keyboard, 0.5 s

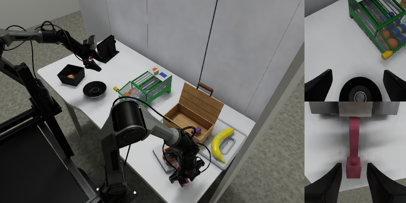R 134 802 340, 5 100 -8, 88 -1 48, 37. L -269 645 875, 64 77 9, 14 0 -99, 80. Camera 836, 0 73 69, 100 0 0

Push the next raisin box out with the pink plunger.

R> x22
